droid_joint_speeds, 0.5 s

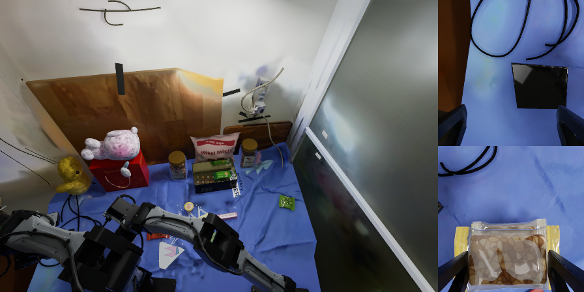R joints 72 141 121 -38 -1 0, 187 345 65, 16 51 -85, 95 -30 -1, 74. L joints 77 78 66 -63 0 49, 62 505 163, 5 25 -97, 48 -85 -20, 89. Camera -84 5 864, 67 1 -74, 6 -100 3

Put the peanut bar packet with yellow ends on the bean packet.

[0.00, 0.00, 0.00, 0.01, -0.01, 0.00, 0.00, 0.00, 0.00, 0.00, 0.00, 0.00, 0.00, 0.08]
